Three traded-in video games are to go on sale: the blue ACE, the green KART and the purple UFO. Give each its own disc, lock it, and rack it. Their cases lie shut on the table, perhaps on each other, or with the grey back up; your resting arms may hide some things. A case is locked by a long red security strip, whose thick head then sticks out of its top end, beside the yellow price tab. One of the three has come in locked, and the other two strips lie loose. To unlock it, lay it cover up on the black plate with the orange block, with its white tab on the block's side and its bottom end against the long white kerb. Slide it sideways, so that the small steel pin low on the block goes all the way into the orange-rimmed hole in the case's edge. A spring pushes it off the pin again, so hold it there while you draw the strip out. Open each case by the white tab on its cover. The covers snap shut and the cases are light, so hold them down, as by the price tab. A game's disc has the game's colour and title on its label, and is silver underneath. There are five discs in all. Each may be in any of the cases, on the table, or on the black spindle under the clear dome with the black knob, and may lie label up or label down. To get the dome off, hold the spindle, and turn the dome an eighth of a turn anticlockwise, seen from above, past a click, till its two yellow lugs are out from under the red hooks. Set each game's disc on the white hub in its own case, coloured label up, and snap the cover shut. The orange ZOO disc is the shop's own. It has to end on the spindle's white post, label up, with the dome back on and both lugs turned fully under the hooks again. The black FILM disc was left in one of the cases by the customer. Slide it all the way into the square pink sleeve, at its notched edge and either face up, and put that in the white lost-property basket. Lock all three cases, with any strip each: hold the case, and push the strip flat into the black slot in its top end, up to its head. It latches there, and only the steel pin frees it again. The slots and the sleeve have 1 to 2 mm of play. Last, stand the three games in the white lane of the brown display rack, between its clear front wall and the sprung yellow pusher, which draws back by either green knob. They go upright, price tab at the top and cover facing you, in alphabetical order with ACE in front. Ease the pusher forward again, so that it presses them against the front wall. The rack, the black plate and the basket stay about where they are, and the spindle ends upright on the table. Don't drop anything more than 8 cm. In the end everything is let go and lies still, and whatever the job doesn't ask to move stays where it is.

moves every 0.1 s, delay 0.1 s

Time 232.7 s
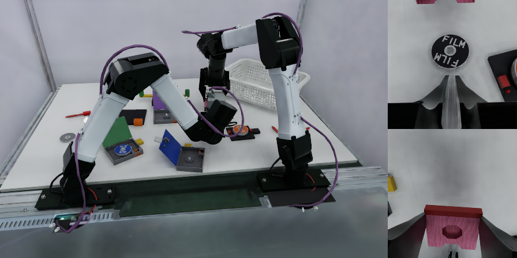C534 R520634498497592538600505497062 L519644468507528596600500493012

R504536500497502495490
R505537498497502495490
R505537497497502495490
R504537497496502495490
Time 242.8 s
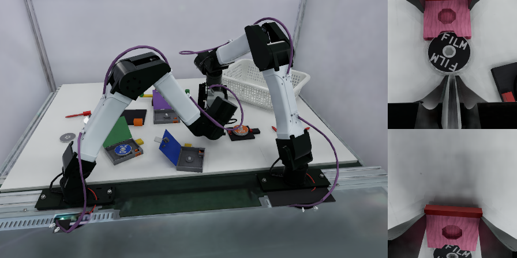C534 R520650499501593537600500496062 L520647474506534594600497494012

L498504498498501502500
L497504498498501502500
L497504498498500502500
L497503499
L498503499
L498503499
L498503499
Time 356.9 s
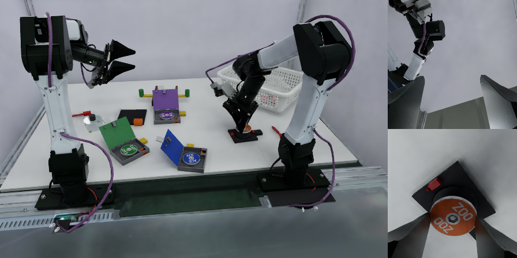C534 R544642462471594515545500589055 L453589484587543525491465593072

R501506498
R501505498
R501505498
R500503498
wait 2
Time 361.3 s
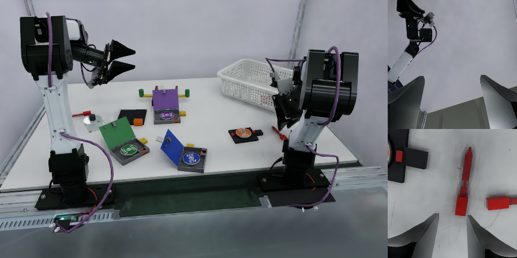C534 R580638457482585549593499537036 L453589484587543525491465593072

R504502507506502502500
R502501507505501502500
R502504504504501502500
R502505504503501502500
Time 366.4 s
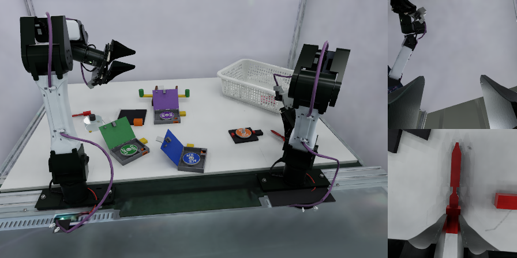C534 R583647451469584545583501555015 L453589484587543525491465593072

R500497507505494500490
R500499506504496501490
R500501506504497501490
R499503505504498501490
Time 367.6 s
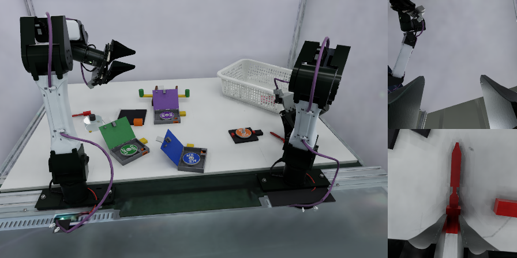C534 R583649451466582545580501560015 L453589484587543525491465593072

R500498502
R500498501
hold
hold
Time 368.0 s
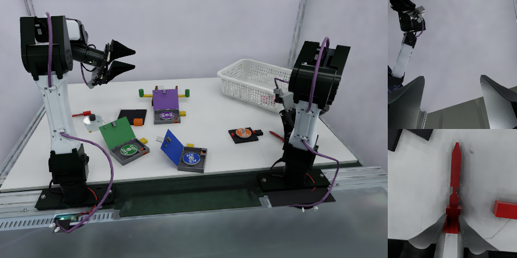C534 R583649452465581546580500560015 L453589484587543525491465593072

hold
hold
hold
R500501499499500500521
R500500499499500500521
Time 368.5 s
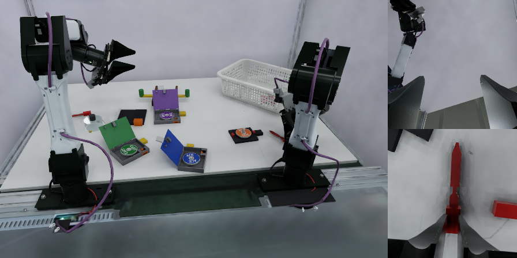C534 R583648452465581547580499560015 L453589484587543525491465593072

R500500499499500500519
hold
hold
hold
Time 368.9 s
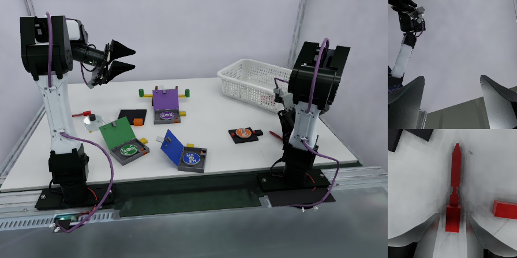C534 R583648452465581547580499560035 L453589484587543525491465593072

hold
R498493495497500501500 L501501501502501505495
R495486491495500502500 L501502502503502509495
R490474499499499503500 L503504507508505515491
R488462511504498502500 L504505511511507520494
R480461521508496503505 L506510512512508521490
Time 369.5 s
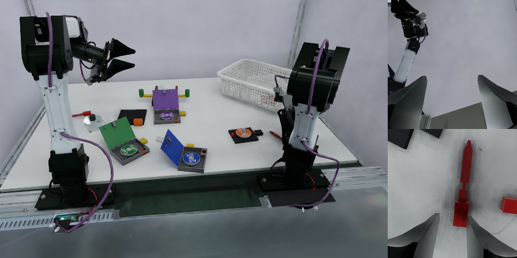C534 R581645450464582545580502560035 L452588485585547525495460592065

R470465525509495506505 L506514511511507521494
R467471524509495508500 L504514509509506520500
R465474526509495509500 L503513510509506519494
R465473531512494508500 L503512511510506519494
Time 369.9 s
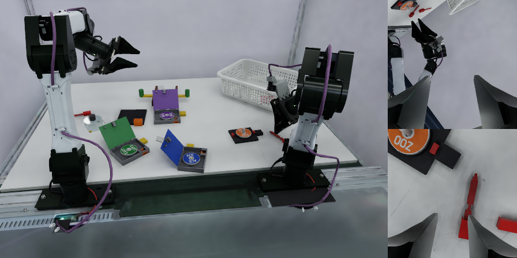C534 R573638455457578546575502566039 L454590488578558526508451587056

R463471536514493508500 L503513511510507519500
R473474532513495506500 L502511508507505515500
R472474532513495507500 L502511509508505515494
R468474533513493508500 L502512510508505515494
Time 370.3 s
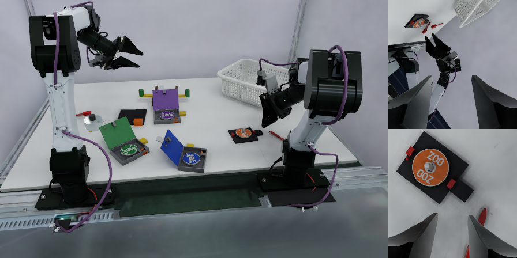C534 R563634460448572547568501573039 L455592491571565527520445581051

R461474535513491509500 L503511512510506517500
R468476531512492508500 L502509511508505514500
R468476532512492509506 L502509511508505515500
R465475533513491510506 L501510512509505516500
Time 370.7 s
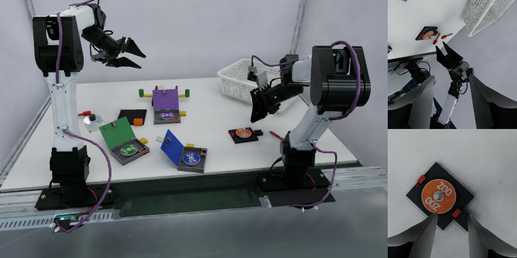C534 R553632465440566545561501579040 L456594493565571528530442576046

R457474534513489511505 L502511513510506517500
R465476529512491509500 L502509510508505514500
R464475530512491510500 L501509512509505515500
R462475531512489511500 L500509514511505516500
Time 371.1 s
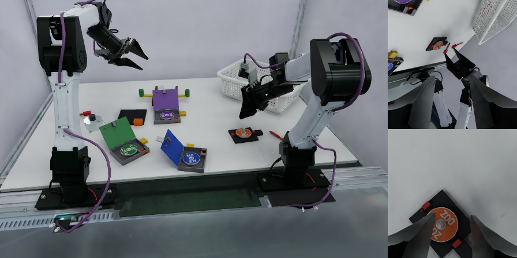C534 R543630469431559541552501585045 L457596495558576529540442571046

R456476532511487512500 L501510516512506517500
R451477531511485513500 L503510518513507519500
R450476531511485513500 L502510521514507520500
R453476530511485513500 L501509522515507519500
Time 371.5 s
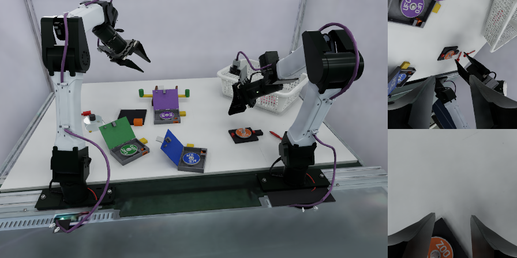C534 R532630475421552534541502591045 L459599497550581531552443564046

R452478530510484513500 L501509522515507519500
R451480529510484514500 L501508524516507520500
R454482526509485513500 L501507525516506519500
R453484524508484513500 L502507525516506520500
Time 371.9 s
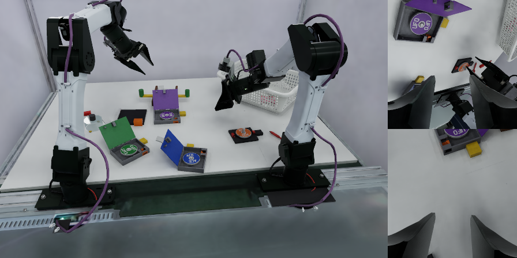C534 R520629482413543523527503596045 L460603500541584535565446554046

R453485524507483513500 L501507526517506520500
R456486523507484512500 L500505526516506519500
R456491522506483512500 L501505527516506519500
R456495520505482512500 L501505528517506520500
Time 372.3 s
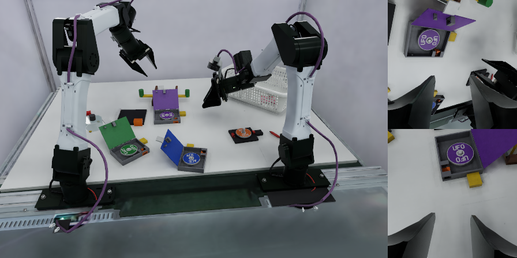C534 R508630488407534511512503599045 L462606503532586540576452544046

R460495518506484511500 L501504526516505518500
R462503517506485510500 L502504528517505520500
R463507516506486509500 L502507529517505521500
R469505516507488508500 L500508527515504519500
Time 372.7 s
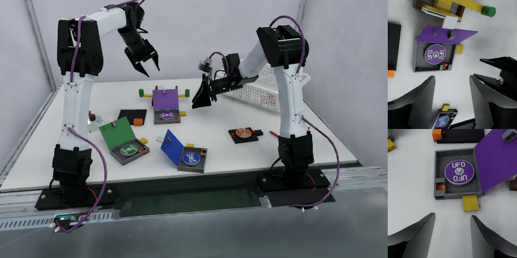C534 R498633493404527497498504600045 L463608507523585547585459533046

R474509513506491506500 L502511528516504521500
R480511510506493506500 L501512529517504524500
R484507509506494505500 L503516530518505526500
R487506507505496504500 L506517530518505527500
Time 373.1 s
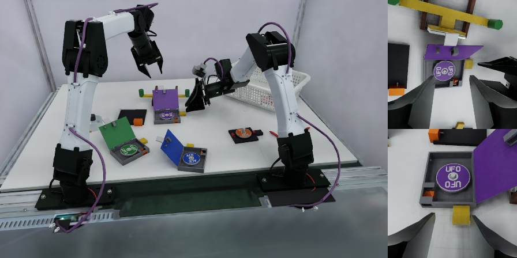C534 R492640496403523490491504600045 L465611512512583555593471523046

R490498504505497503500 L502512526515503521500
R491492504505497503500 L500509524513501518500
R491491504505497503500 L498506522512500515500
R491491504505498503500 L499507520511500514500
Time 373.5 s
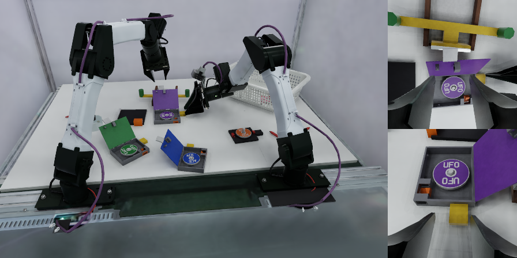C534 R491643497403523489490503599045 L468617516502579562598486514046

R492493503504498503500 L501508516510500512500
R492494502504498503500 L502507514509500510500
R493494502503498502500 L501506513508499508500
R495496502 L500504513508498507500
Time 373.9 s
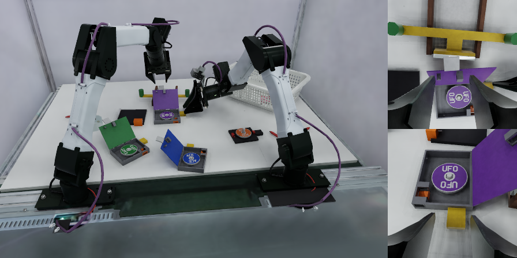C534 R490641497403522489488500599045 L468620517498576565599493511046

R498497502 L500505513507498507500
L501506511507498507500
L501504510506498506500
L500501509506498505500
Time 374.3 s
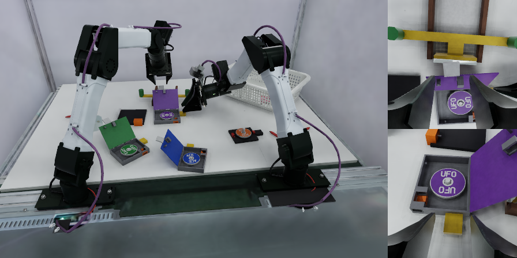C534 R489640498403521488487499599045 L468623518496575566599496510046

L499498509506498504500
L499497509506498504500
L499498509505498504500
L499497508505498504500
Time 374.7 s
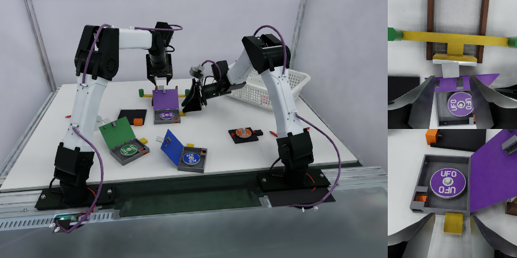C534 R489640498403521488487499599045 L469623519495574567599497510046

L499497507505498503500
L500497506504498502500
L500498504
hold
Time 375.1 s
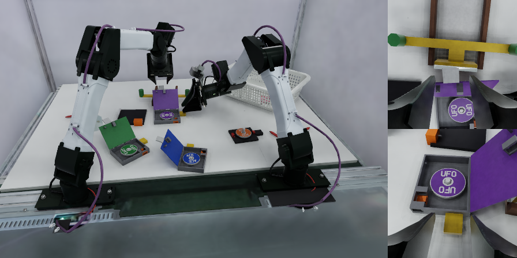C534 R489640498403521488487499599045 L469622521492571570599500511046

hold
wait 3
R500506501 L500506499
R500510501500501500500 L500509500
R500513502 L500512501
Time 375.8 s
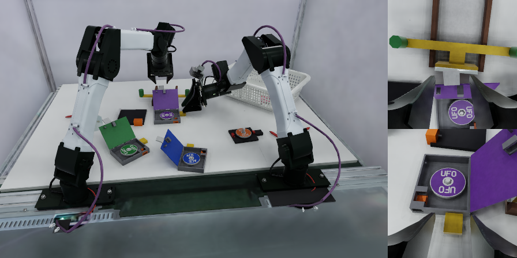C534 R489641498403521488487499599045 L468623521491571570599500512046

R500509503 L500510501
R500507503 L500509501
R500506502 L500508500
R500507501 L500508500
